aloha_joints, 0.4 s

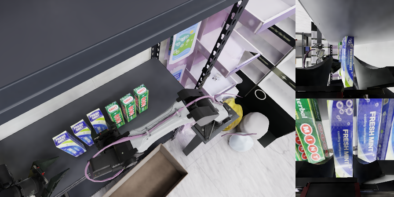R joints 81 129 103 -44 59 -107, 239 56 148, 88 4 -48, 1 99 11, 46. L joints -2 69 31 -38 40 -112, 205 257 81, 15 -65 -74, 97 24 -1, 63. Camera -60 40 795, 38 -27 -88, -58 -81 0
[-0.043, 1.202, 0.539, -0.668, 0.701, -1.948, 0.72, 1.412, 2.249, 1.803, -0.765, 1.031, -1.865, 0.52]

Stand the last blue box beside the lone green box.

[-0.043, 1.202, 0.539, -0.668, 0.701, -1.948, 0.73, 1.395, 2.228, 1.767, -0.744, 1.002, -1.893, 0.02]
